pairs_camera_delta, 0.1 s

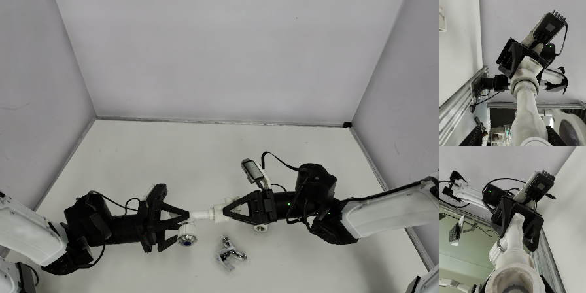R 19 139 564, -99 9 -5, -2 32 95, 38. L -74 162 561, 99 -8 8, -1 -76 -65, 54. Camera 682, 2 -75 -66

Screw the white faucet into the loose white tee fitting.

R: position x=+0 y=+2 z=+2 rotation rx=-0.4 ry=-0.1 rz=-0.7 grip=-38 | L: position x=+13 y=-15 z=-4 rotation rx=+1.6 ry=+0.6 rz=-2.0 grip=-1
